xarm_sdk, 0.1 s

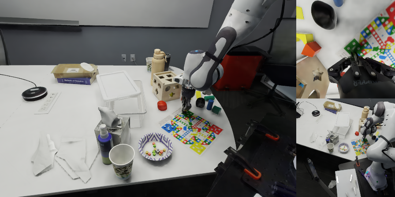R 531 -156 20, 0 0 -100, -72 69 0, 11. Camera 167 515 590, 58 -59 -56, -70 -72 4
arm.set_servo_cartesian([530.6, -155.7, 19.6, 179.9, -0.1, -133.7])
arm.set_gripper_position(105)

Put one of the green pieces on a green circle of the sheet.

arm.set_servo_cartesian([528.9, -156.2, 31.0, 179.9, -0.1, -133.7])
arm.set_gripper_position(302)
